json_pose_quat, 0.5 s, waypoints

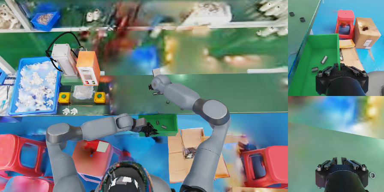R 686 -109 43, 40 9 -91, 21 -98 0, 14. L 403 -130 -58, 0 -67 -75, -100 0 0, 7. Camera 23 -49 1257, 44 1 -90, -1 -100 -1
{"right": {"position": [0.686, -0.109, 0.043], "rotation": [0.024, -0.972, -0.103, -0.209], "gripper": 0.014}, "left": {"position": [0.403, -0.130, -0.058], "rotation": [0.254, 0.660, -0.661, 0.251], "gripper": 0.007}}

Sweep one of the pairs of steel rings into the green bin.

{"right": {"position": [0.653, -0.118, 0.015], "rotation": [0.021, -0.973, -0.101, -0.206], "gripper": 0.013}, "left": {"gripper": 0.000}}
